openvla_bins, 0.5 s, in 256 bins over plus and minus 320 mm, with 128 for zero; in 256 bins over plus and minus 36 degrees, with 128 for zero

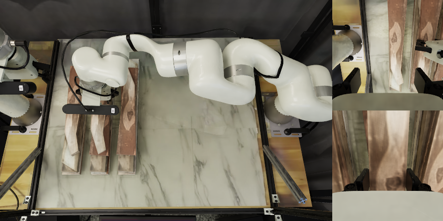R -259 -42 927, -13 34 93, -99 -3 -13, 59. L -407 -93 734, 0 34 94, 100 -1 0, 88. Camera 954, -1 -34 -94

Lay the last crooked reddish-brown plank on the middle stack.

128 131 136 128 128 128 204 128 128 128 128 128 128 254
